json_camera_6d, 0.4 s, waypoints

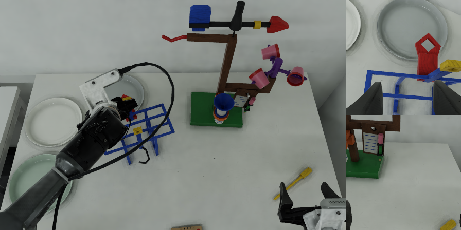R 300 171 708, 1 -65 76, 100 -1 -2, 87. L -162 -10 777, -18 -15 97, 90 -43 10, 39. Camera 912, 0 -50 -87
{"right": {"position": [0.300, 0.171, 0.708], "rotation": [-0.021, -0.760, -0.649, 1.000, -0.007, -0.024], "gripper": 0.087}, "left": {"position": [-0.162, -0.010, 0.777], "rotation": [-0.402, -0.891, -0.212, 0.898, -0.429, 0.098], "gripper": 0.039}}

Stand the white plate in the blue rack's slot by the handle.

{"right": {"position": [0.299, 0.171, 0.708], "rotation": [-0.020, -0.761, -0.649, 1.000, -0.006, -0.023], "gripper": 0.088}, "left": {"position": [-0.292, 0.038, 0.858], "rotation": [-0.690, -0.723, -0.035, 0.715, -0.689, 0.123], "gripper": 0.039}}
